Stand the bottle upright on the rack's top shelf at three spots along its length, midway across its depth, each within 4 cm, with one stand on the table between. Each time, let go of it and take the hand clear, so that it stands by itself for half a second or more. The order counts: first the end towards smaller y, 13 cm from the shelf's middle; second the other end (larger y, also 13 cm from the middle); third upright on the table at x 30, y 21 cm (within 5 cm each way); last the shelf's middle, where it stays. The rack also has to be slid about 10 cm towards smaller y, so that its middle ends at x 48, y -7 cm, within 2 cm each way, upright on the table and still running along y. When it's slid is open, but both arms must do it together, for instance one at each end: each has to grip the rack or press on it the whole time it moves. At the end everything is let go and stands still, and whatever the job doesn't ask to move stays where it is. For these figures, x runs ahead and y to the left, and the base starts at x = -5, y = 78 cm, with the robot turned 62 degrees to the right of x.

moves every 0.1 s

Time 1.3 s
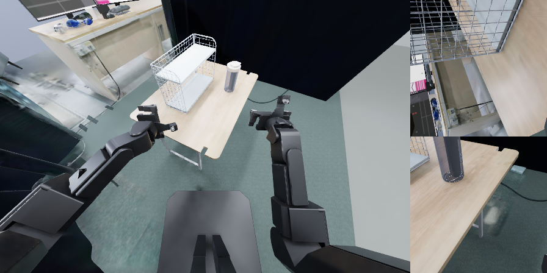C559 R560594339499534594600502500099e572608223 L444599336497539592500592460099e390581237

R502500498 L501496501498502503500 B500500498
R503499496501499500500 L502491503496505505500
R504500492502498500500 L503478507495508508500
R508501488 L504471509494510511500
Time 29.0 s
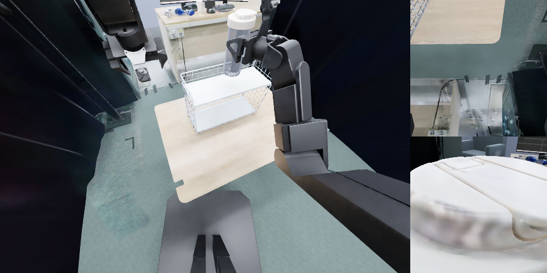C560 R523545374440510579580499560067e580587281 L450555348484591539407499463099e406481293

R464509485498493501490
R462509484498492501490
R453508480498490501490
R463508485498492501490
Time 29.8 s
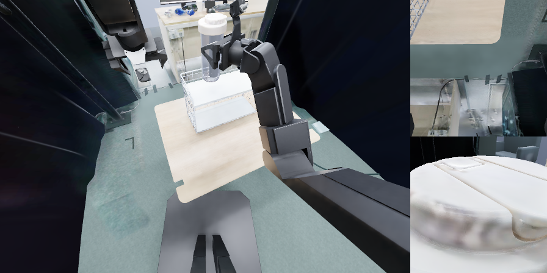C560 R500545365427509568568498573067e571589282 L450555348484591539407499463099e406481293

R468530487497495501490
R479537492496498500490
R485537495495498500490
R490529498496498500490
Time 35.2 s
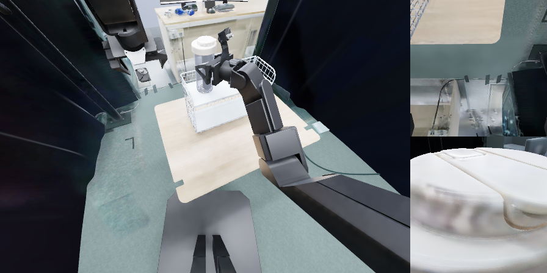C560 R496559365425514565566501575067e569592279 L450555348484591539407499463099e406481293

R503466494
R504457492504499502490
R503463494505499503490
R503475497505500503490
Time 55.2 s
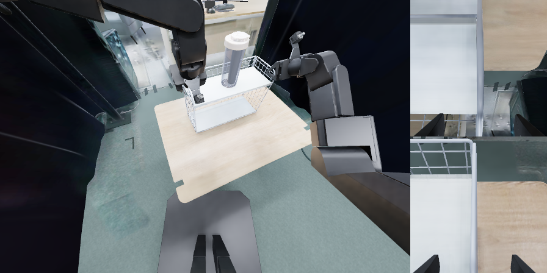C560 R575577383469557576593500538052e603579275 L482575349483591539408500462052e437487309

R497500509 L496509503e495511503
R497500510 L496509503e494512503
R496499510 L498510503
R498498508 L496506503
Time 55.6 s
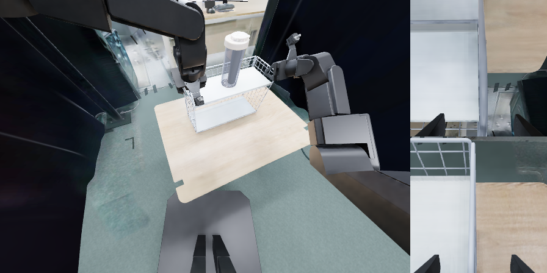C560 R574578385469557576593500538052e603578276 L482577350483591539407499462052e437490311

R498497505 L496502502
R499495504 L496501501
R498494504 L496501501
R498494504 L496502501
R498494504 L496501501
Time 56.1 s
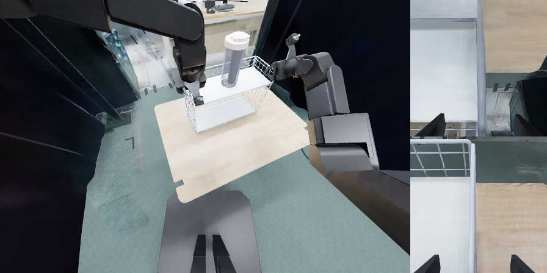C560 R574578385469557576593500538052e602578277 L481578350483591539408499462052e436490311

R499496503 L497501501
hold
hold
hold
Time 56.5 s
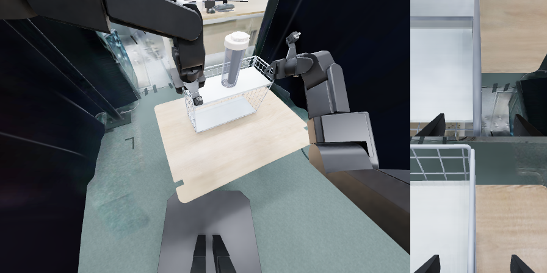C560 R574578386469557576593500538052e602578277 L481578350483591539408499461052e436490310

hold
hold
R500500500500500500460 L500501500500500500460
R500500500500500500460 L500501500500500500460
R500500500500500500463 L500500500500500500463
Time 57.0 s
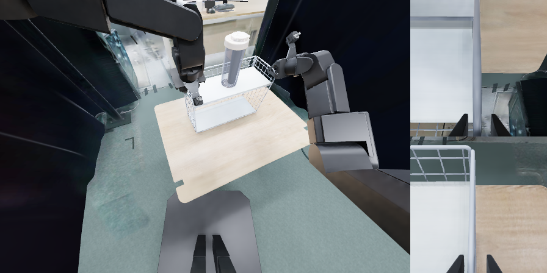C560 R573577386469557576592500538010e602578277 L481578350483591539408500461010e436490311

R500500500500500500484 L500500500500500500484
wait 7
R503500501500500500508 L502500500500500500508
R506500502 L504500501
R510501503 L508500502
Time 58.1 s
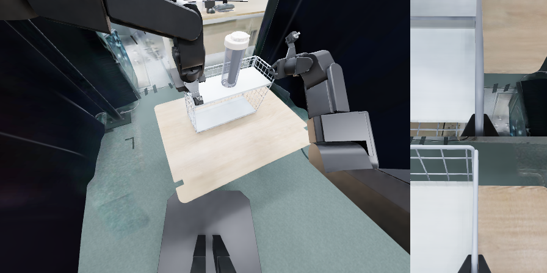C560 R573577386468557576592499539004e602577278 L481578351483591539408500461004e436490311

R512501504 L511500504
R516501505 L515500505
R520501505 L519501505
R522501504 L521501505
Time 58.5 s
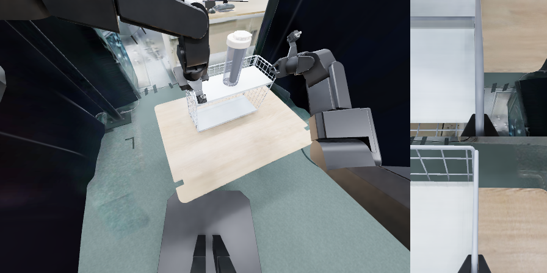C560 R575577388468557576592500540004e603576279 L483578352482591538408499460004e439491311

R523501504 L521501505
R523501504 L521500505
R523502504 L521501505
R524502503 L522501505
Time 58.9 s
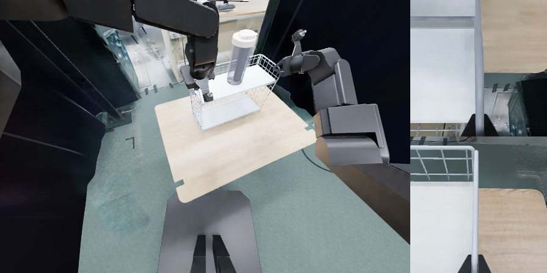C560 R581577390467557576592500540004e605573280 L489578354482591538408498460004e445491312

R524501503 L521500506
R524501503 L521500506
R524501503 L521501506
R523501503 L521500506
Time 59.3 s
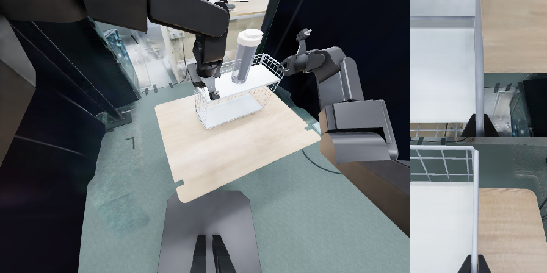C560 R586577392467557576592500540004e607570281 L494578356482591538408498460004e451492313

R524501503 L521501505
R523501503 L520501505
R521501502 L518501504
R518501501 L516501503
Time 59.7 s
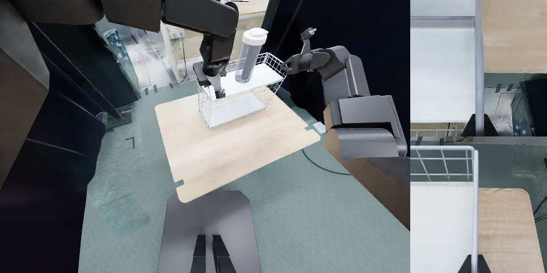C560 R590577394467556576592500540004e608567282 L499578358482591538408499460004e455492313

R514501500 L512501502
R514501500 L513501502
R515501500 L514501502
R517501501 L515501503
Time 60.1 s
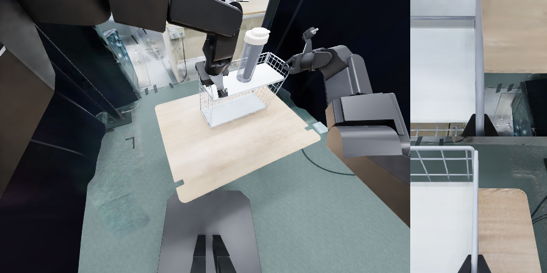C560 R592577395467556576592501540004e609565283 L501578359482591538408499460004e457493313

R516501500 L515501503
R513501499 L511501501
R511501498 L509501500
R509501498 L508501500
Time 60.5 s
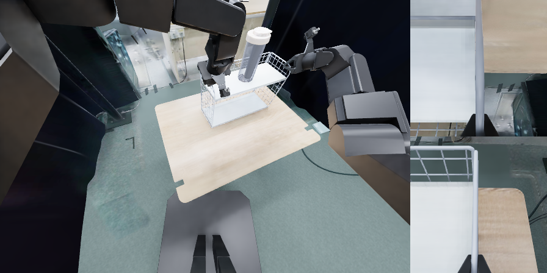C560 R594577395467556576592501539004e609564283 L502578359482591538408499460004e459493313

R509501498 L508501500
R509501498 L507501500
R509501498 L508501500
R508501498 L506501499
R505501499 L504501499
R502500499
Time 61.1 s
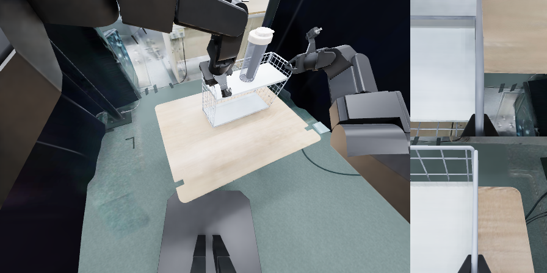C560 R596577395468557576592500539004e610564283 L504578360483591539408500461004e460493313

hold
hold
R501500499500500500540 L501500499500500500540
R501500499500500500540 L501500499500500500540
R498500500500500500533 L499500500500500500534
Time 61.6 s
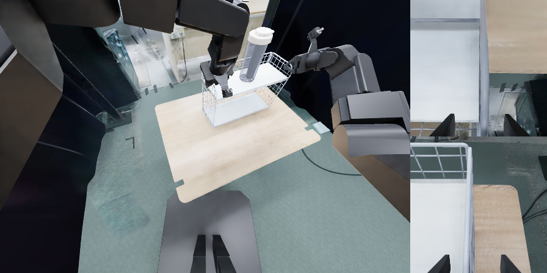C560 R597577395469557576592499538041e611563283 L505578359483591539408500461041e461493313

R495501501500499501513 L498500500500500500514
R494500501 L498500500500499500505
R495501501 L498500500
R497501501
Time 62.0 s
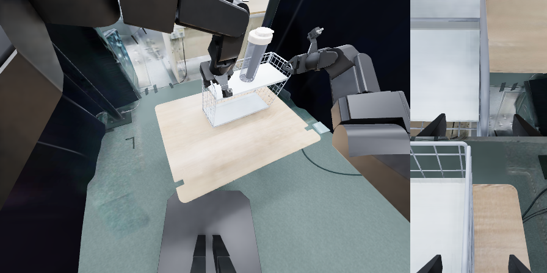C560 R597577395469558576593500538049e611563282 L505578360483590539408500461050e461493313

R498500501
R501492492 L501489495
R505483484 L504478490
R509468474 L507462487
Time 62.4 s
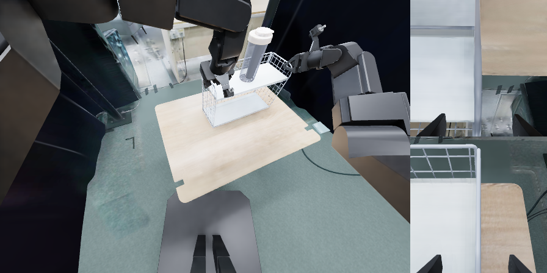C560 R596574391467559574592502539049e612564281 L505574356482591537409499459050e461490312

R518463465 L510448483
R519465468503501498500 L509454486502502500500e505459482
R512470475503500498500 L507465489e507466483
R504484486 L502484493
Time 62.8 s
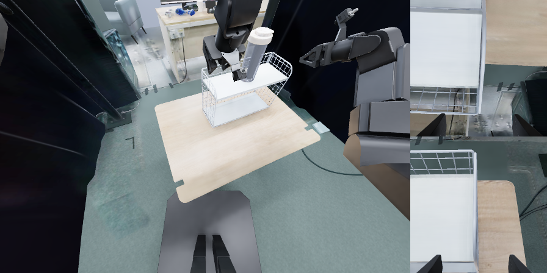C560 R602562381468558575592501539049e617566274 L508557352484591538409502459050e461477307

R502495494 L501497496
R501502497 L499502497
R502502497 L499502498
R502502497 L500502497
R502502497 L500502498
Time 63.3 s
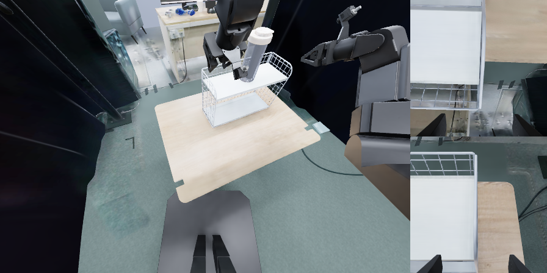C560 R602562381468558575592501539049e617566274 L508557351484591539409501459050e461476306

R502501497 L500502498
R502499498
R501498499
hold
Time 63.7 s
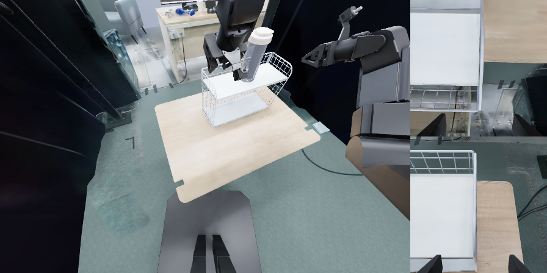C560 R603562380468558575592500539049e617566273 L508557351483591539408500460050e462476306

hold
hold
hold
hold
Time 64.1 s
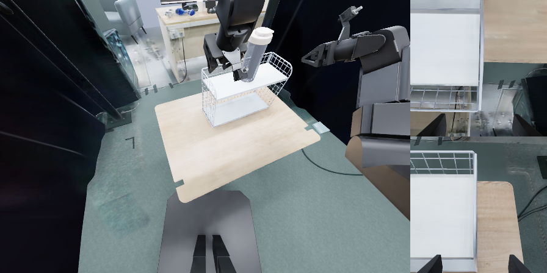C560 R602562380468558575592500539049e617566273 L508557351483591539408500460050e462476306

hold
hold
hold
hold
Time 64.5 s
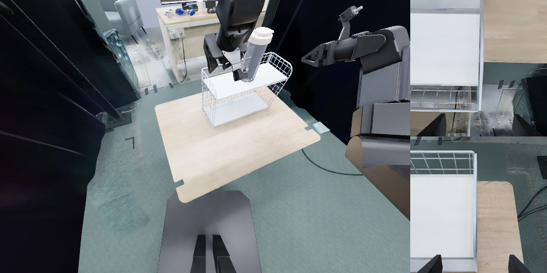C560 R602562380468558575592500539049e617566273 L508557351483591539408500460050e462476306

hold
hold
hold
hold
